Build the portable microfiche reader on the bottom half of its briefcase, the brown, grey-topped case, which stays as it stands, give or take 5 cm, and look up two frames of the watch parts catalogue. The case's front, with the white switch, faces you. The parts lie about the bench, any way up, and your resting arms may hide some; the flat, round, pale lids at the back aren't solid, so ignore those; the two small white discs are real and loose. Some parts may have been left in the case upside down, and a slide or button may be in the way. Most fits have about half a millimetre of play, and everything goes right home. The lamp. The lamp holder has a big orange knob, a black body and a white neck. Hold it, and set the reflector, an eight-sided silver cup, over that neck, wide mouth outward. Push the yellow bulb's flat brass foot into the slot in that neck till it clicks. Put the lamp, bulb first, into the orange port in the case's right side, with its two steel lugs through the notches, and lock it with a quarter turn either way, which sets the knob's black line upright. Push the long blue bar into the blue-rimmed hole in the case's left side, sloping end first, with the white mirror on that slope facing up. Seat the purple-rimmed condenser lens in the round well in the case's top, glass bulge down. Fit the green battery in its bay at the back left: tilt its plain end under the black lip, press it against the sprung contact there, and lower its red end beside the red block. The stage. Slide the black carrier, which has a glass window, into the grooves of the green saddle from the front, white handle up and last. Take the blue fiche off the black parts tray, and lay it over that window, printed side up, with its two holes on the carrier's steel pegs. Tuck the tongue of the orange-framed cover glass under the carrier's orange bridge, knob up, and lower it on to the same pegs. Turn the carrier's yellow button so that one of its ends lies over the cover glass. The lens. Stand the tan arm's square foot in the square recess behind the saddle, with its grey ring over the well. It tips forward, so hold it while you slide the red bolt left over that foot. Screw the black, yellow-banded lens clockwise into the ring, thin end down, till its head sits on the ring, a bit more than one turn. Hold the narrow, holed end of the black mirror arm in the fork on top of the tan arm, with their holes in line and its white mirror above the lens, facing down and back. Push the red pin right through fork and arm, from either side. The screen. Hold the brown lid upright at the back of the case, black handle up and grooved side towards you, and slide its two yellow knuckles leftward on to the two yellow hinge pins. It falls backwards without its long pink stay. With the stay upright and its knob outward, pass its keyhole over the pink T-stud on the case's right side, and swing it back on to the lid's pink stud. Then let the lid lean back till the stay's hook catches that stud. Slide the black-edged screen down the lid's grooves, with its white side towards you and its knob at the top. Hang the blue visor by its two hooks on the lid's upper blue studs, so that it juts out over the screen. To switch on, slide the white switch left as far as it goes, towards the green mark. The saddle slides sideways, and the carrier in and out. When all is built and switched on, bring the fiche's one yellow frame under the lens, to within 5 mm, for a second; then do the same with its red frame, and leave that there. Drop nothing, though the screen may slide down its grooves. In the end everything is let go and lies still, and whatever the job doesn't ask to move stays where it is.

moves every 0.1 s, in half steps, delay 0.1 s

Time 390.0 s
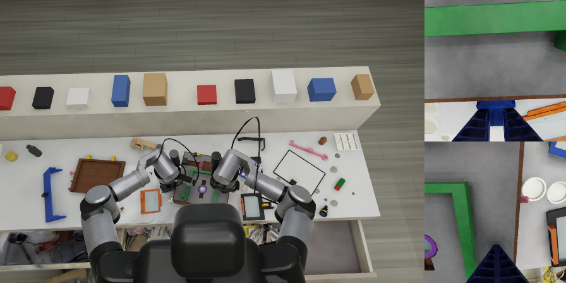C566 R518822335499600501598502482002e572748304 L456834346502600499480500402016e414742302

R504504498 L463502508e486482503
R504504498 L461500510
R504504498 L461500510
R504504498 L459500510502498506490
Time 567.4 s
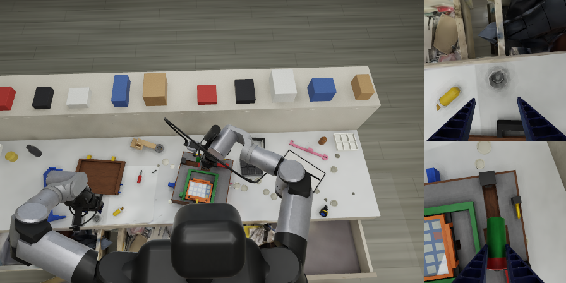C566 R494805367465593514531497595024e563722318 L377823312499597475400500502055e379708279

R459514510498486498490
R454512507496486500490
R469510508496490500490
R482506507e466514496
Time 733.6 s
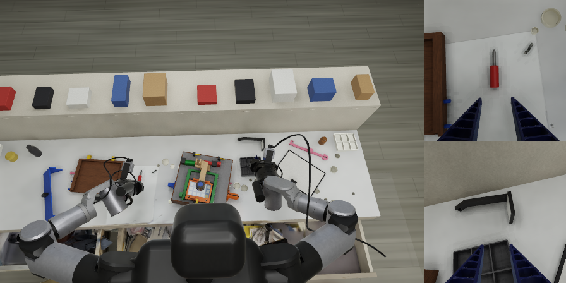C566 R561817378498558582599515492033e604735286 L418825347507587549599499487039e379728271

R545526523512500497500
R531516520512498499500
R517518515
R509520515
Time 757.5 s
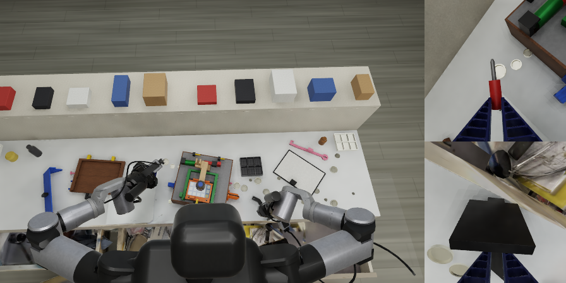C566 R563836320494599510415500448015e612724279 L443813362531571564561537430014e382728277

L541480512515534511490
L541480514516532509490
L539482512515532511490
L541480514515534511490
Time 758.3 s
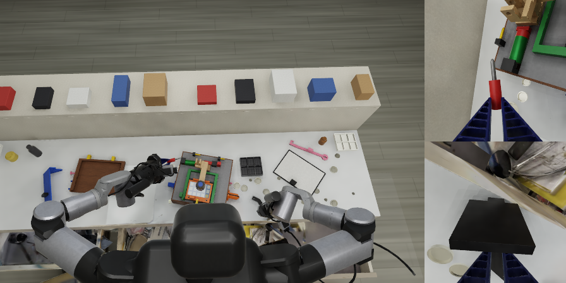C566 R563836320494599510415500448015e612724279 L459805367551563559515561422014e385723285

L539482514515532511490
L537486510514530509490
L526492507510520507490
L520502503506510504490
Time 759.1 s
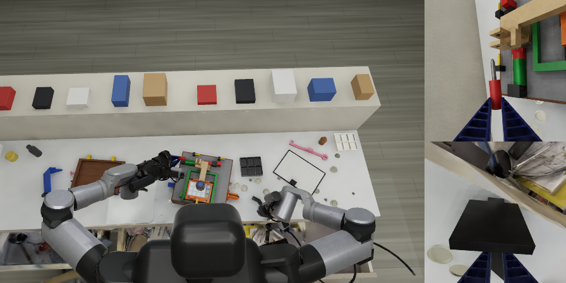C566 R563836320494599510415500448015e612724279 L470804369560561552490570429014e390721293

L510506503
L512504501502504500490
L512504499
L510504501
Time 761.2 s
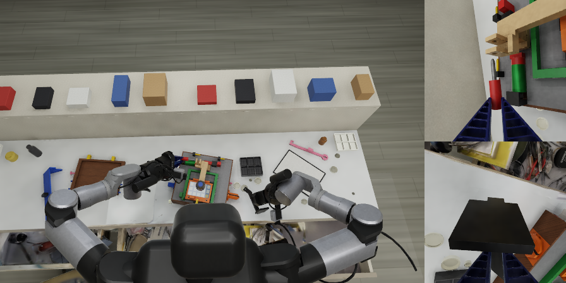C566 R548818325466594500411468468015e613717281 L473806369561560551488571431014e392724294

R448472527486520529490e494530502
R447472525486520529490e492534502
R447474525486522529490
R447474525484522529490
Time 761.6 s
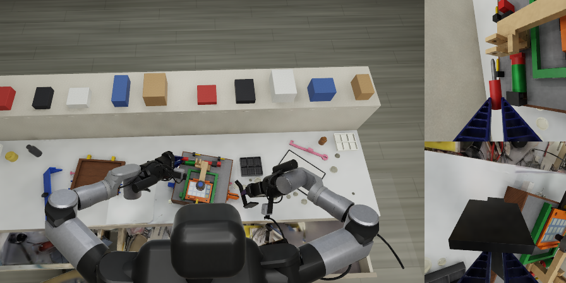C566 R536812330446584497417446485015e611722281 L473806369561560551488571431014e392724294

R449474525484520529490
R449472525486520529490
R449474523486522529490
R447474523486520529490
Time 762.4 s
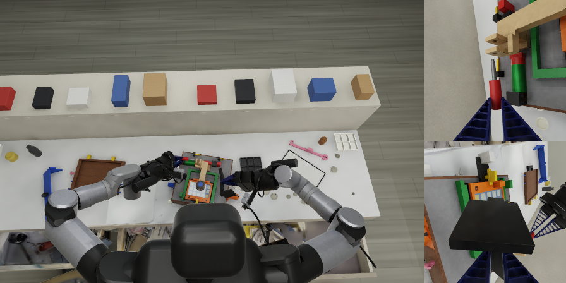C566 R512800340415553503449417521015e606737282 L473806369561560551488571431014e392724294

R447472523484522531490
R449474521484520531490
R449474525486520529490
R449472525486522529490
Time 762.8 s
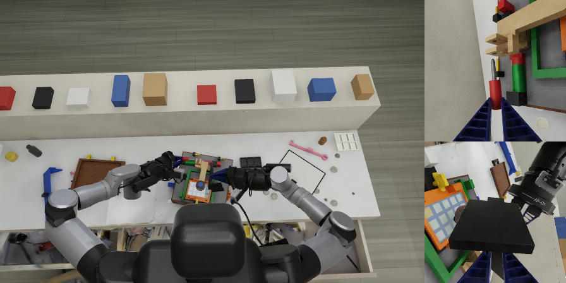C566 R501794345406533512473411537015e601745281 L473806369561560551488571431014e392724294

R449472523484520529490
R469484512491512518490
R475488513493512516490e477532487
R471488514491514518490
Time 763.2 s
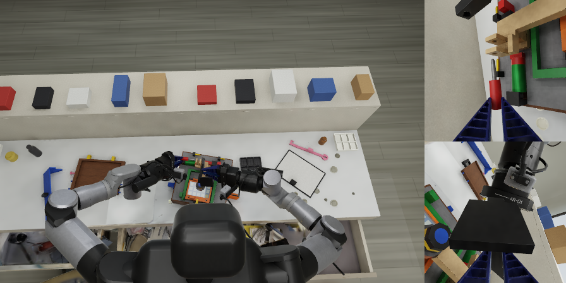C566 R492789349404518521494412547015e595753279 L473806369561560551488571431014e392724294

R467488512491512518490
R483492509495506512490
R492508506498504506490
R498518506
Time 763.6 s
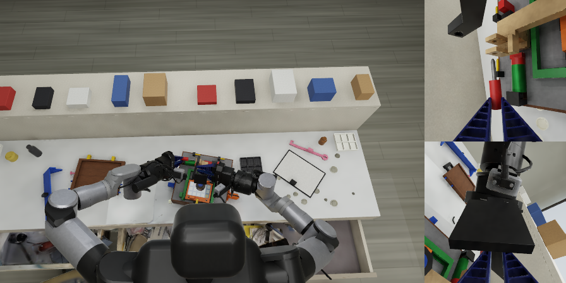C566 R487787351404510526505414551015e591758277 L473806369561560551488571431014e392724294

R496518502498502502490
R498514502
R498514502498502504490
R498514502
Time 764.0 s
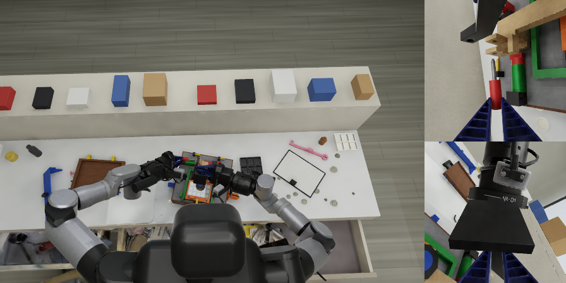C566 R486791352404509528507414551015e588761276 L473806369561560551488571431014e392724294

R498514502
R500510502498502502490
R500504502
hold
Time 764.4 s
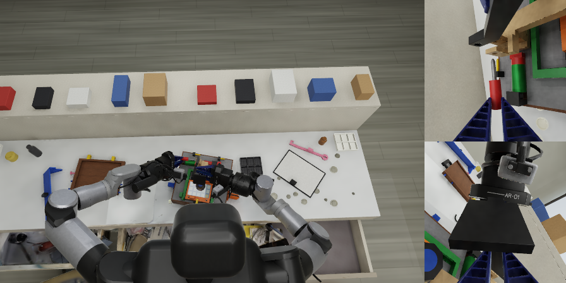C566 R486793352404508528509415552015e586762275 L473806369561560551488571431014e392724294

hold
hold
R500504500
R500510498
R500512498
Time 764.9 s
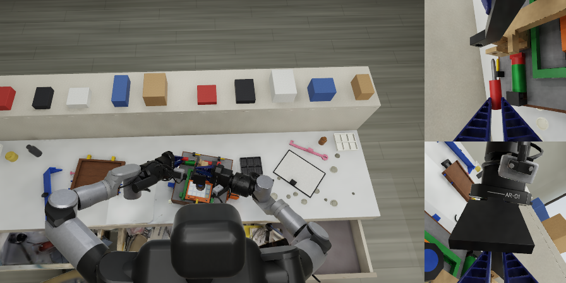C566 R486794352404507529509415552015e586763275 L473806369561560551488571431014e392724294

R502510500
R502506500
R500506500
R500506500
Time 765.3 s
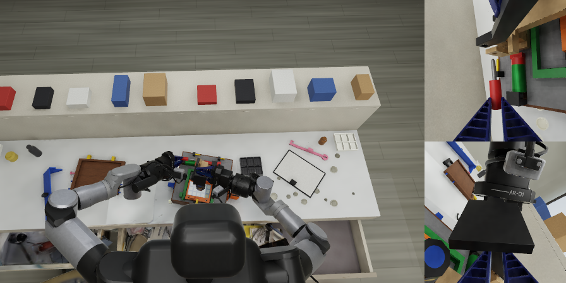C566 R486795352404507529509415552015e585763275 L473806369561560551488571431014e392724294

R500506500
R500506500
R500506500
R500506500
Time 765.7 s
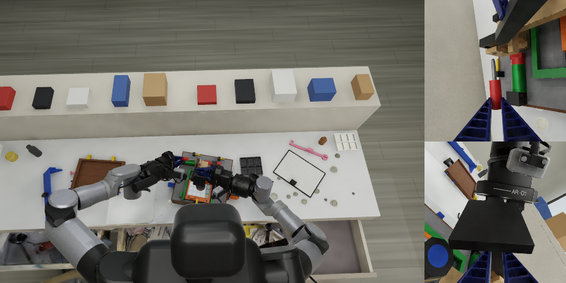C566 R486797352404507529509415552015e584764275 L473806369561560551488571431014e392724294

R500506500
R500508500
R502508500
R502506500
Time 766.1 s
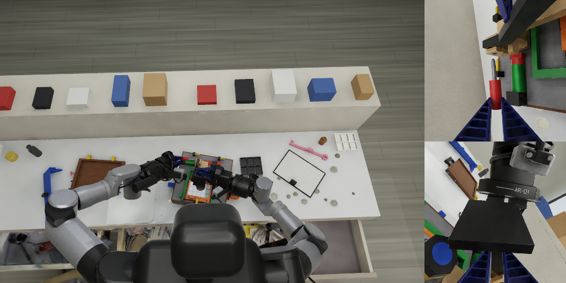C566 R486798352404507529509415552015e583764275 L473806369561560551488571431014e392724294

R500506500
R500508500
R500508500
R500504500
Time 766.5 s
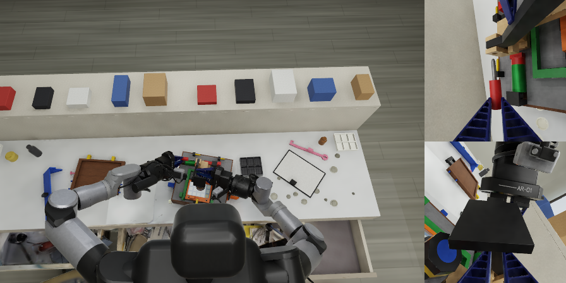C566 R486799352404507529509415552015e582765275 L473806369561560551488571431014e392724294

hold
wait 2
R500500500500500502508
hold
hold
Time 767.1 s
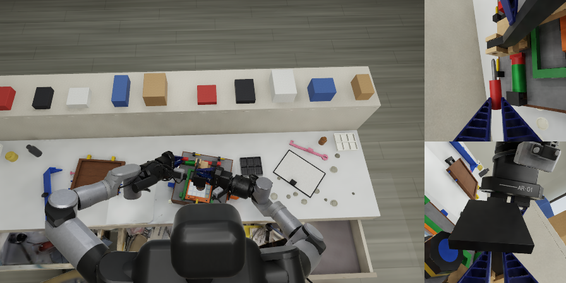C566 R486800352404507529510415552015e582765275 L473806369561560551488571431014e392724294

hold
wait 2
L502498498500502500507
L506498498
L508498498
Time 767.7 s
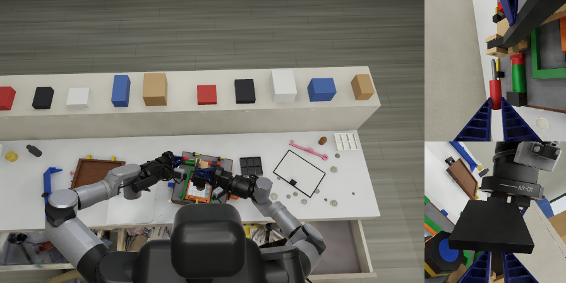C566 R486800352404507529510415552016e582765275 L473805369561560551488571431014e392724294

L510500497
L508500496
L508500498
L508498498
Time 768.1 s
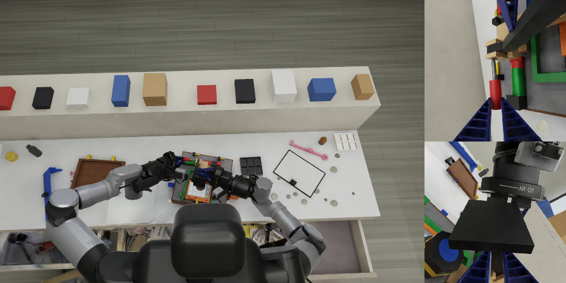C566 R486800352404507529510415552016e582765275 L474806369561560551488571431014e392724294

L508498498
R500500500500500500508 L508498498
L510498499
L510498497
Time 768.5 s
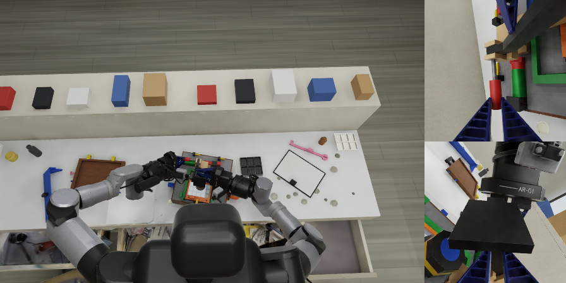C566 R486800352404507529510415552016e582765275 L475806369561561551487571431014e393724294

L510498499
L508498498
L508498498
L508498498
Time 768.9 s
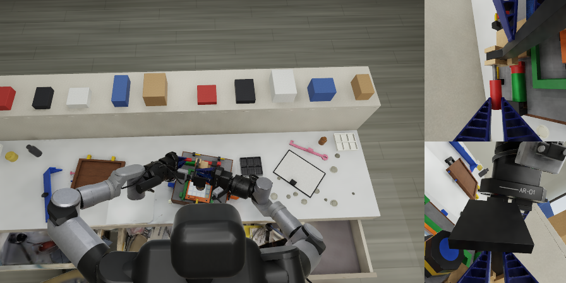C566 R486800352404507529510415552016e582765275 L476806368561560551487571431014e393725295

L510498499
L510498497
L512498497
L514498495
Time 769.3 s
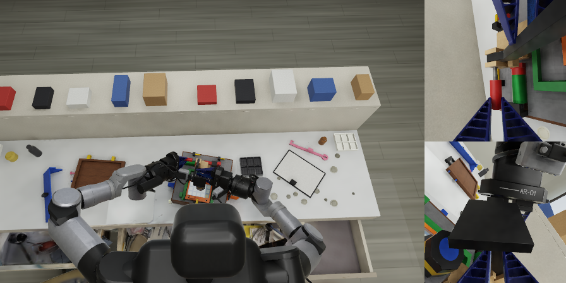C566 R486800352404507529510415552016e582765275 L478806368561561551487571431014e394725295

L512498497
L512498497
L512498497
L512498497
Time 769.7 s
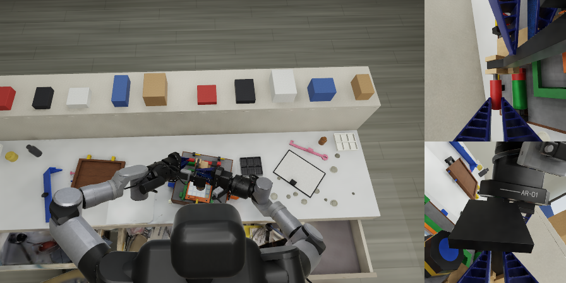C566 R486800352404507529510415552016e582765275 L479806368561560551487571431014e394726295

L514498495
L516498495
L500500500500500500500
hold
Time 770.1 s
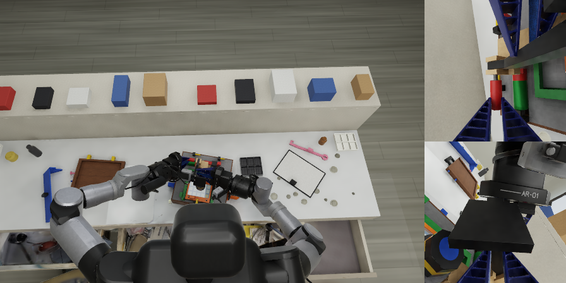C566 R486800352405507529510415552016e582765275 L480806368560561552488571431014e395726296

hold
hold
R500500500500500500514
R500500500500500500510
hold
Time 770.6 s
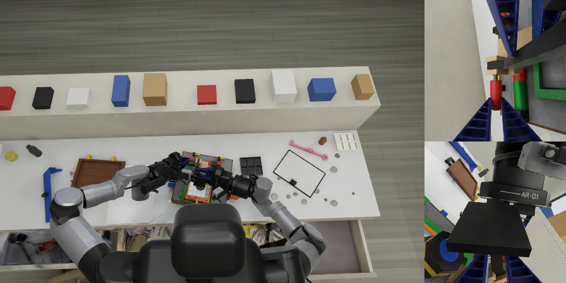C566 R486799352404506529510415552023e582765275 L480806368560561552487571431014e395726296

hold
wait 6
L502498498500500498500
L502496496498500496500
L506496496
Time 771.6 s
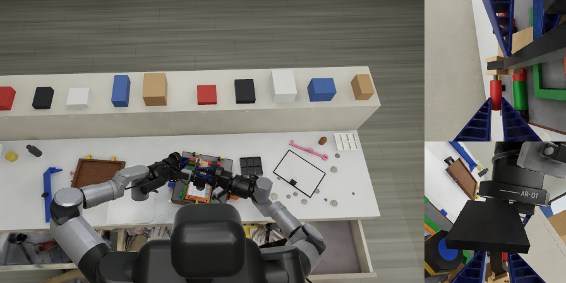C566 R486799352404507529510415552026e582765275 L480806368561560552488571431014e394726296

L508498496
L508498498
L510500499
L512500499
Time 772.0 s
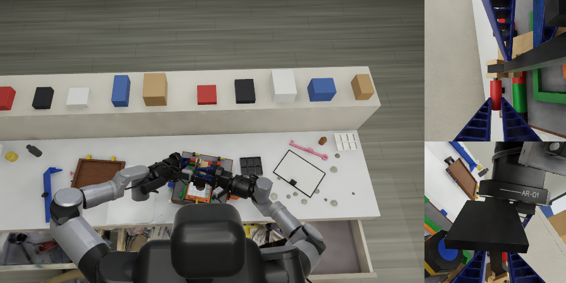C566 R486799352404507529510415552026e582765275 L481805367561560551489571430014e394726296

L512498499
L508498498
L508498496
L508498496
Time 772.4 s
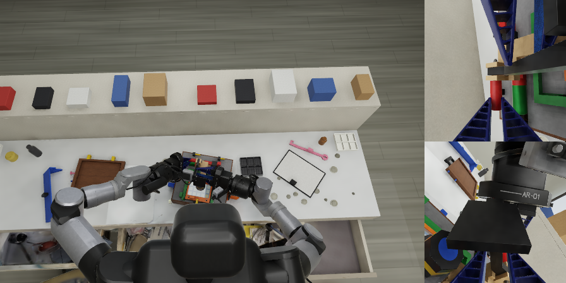C566 R486799352405507529510415552026e582765275 L481805368561560552489571430014e395727296

L508498498
L508498498
L508498496
L508498496
L508498496
L508498498500502498514
L508498498500502498510
hold
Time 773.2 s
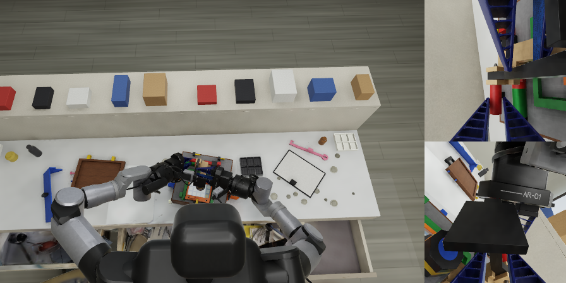C566 R486800352404507529510415552026e582765275 L483805367562560551489571430021e395727296

L494500504
L496502502
hold
L481486487
L465470474
L452474467498494496500
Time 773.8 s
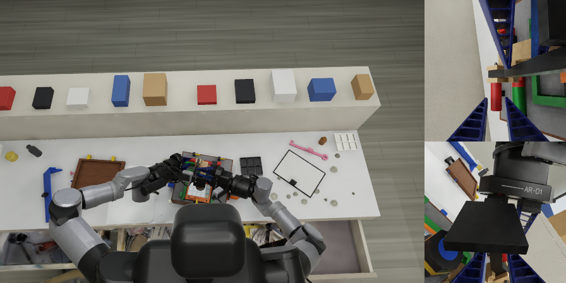C566 R486800352404507529510415552026e582765275 L480803365562560551489571431024e393726294

L448482463496488492500
L456492471496490494500
L455500475495486490500
L445508473493480486500
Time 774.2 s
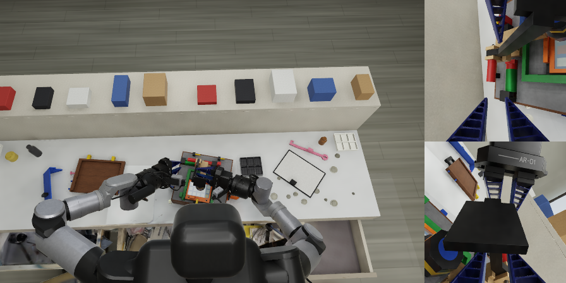C566 R486800352404507529510415552026e582765275 L471800360561559554495570429024e385723286

L441516473493480488500
L443514473495480486500
L439512473493478484500
L441516473493478486500
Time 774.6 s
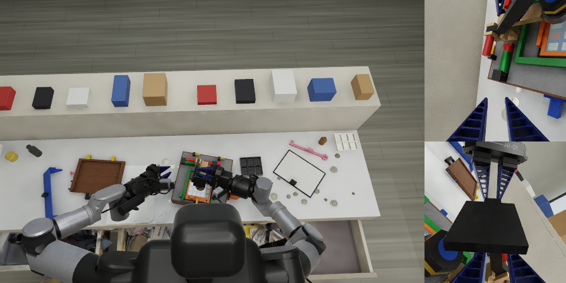C566 R486800352404507529510415552026e582765275 L458802355558554561515566427024e379728271

L441512475495480488540
L440514471493478486540
L443514475493480488540
L443514475493480486540
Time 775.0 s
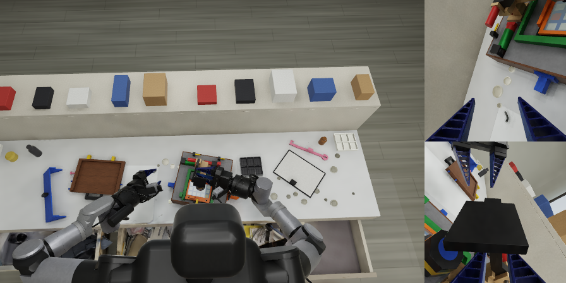C566 R486800352404507529510415552026e582765275 L446804349553552567533561428063e376731256

L437514474495476484532
L439516475495478488516
L439514475493478488500
L435512474493478486500
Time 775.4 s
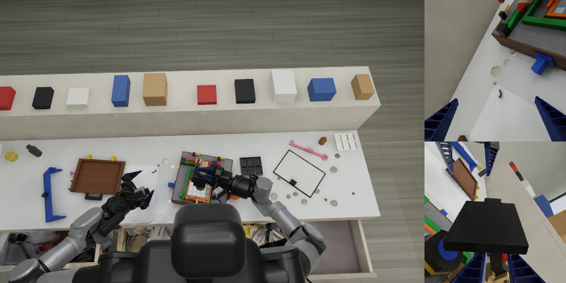C566 R486800352404507529510415552026e582765275 L434807344547550573549554432100e376734243

L441516475493480486500
L439516475493478486500
L435514474493476486500
L439514475495478488500
